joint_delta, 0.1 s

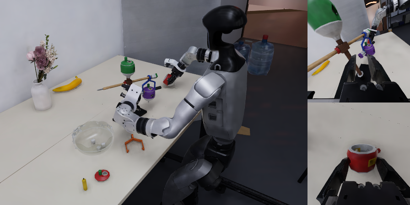R joints -49 -57 32 34 40 49 31, 372 -281 42, 52 16 -84, 33 -94 2, 60. L joints -33 39 -15 32 -35 -30 -68, 327 92 155, 32 -95 -1, -88 -29 -37, 26. Camera -264 889 718, 46 -72 -52, -84 -54 0

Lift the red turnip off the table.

R597433451318544494447485 L500500500500500500500501
